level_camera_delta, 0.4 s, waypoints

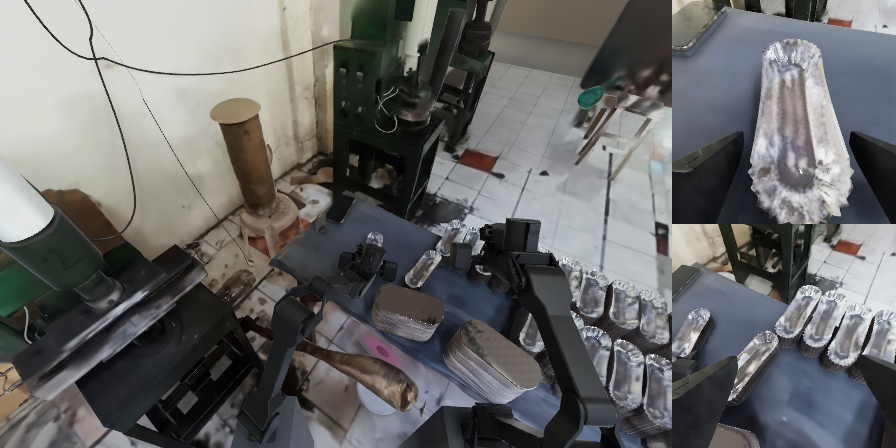R 360 588 461, 6 63 78, 100 1 -8, 86. L 114 823 612, 22 55 81, 96 1 -27, 75. Camera 871, 0 72 69, 100 1 0

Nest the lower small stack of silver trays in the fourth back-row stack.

R500500500500500500500 L497468499500499501501
